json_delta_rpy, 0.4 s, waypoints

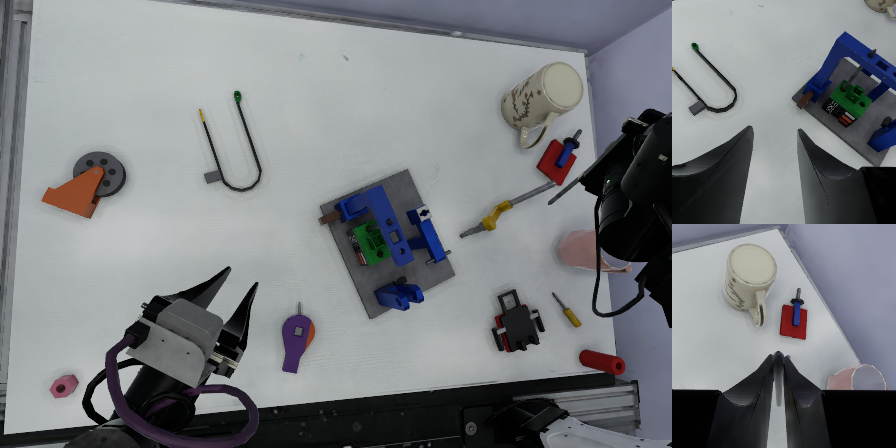R 442 -262 313, 73 -58 -38, -50 -82 30, 7. L 285 204 249, 85 -48 -20, -45 -87 19, 32. Camera 297 199 700, 12 -23 -97, -2 -97 23

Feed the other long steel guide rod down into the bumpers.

{"right": {"position": {"x": -13.4, "y": 53.5, "z": 22.7}, "rotation": {"roll": 3.7, "pitch": -5.5, "yaw": 8.2}, "grip": 0.00}, "left": {"position": {"x": 0.0, "y": -0.1, "z": 0.2}, "rotation": {"roll": 0.0, "pitch": -0.1, "yaw": -0.1}, "grip": 0.40}}
